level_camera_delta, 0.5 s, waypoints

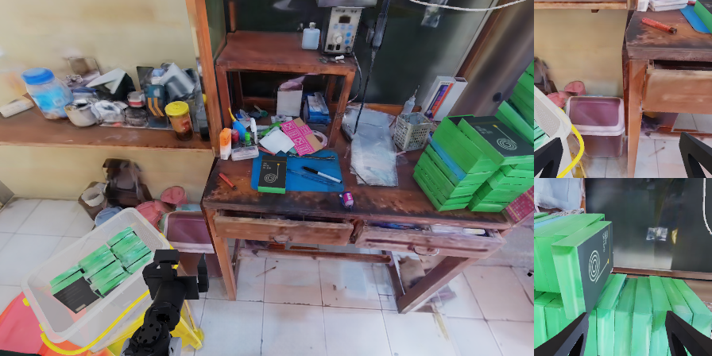R 561 326 381, -10 14 99, -2 -99 13, 60. L -193 603 293, -1 34 94, 100 0 1, 89. Base. Camera 629, 1 73 68, 100 -1 0

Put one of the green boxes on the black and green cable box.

R504543505510498503501 L500500500
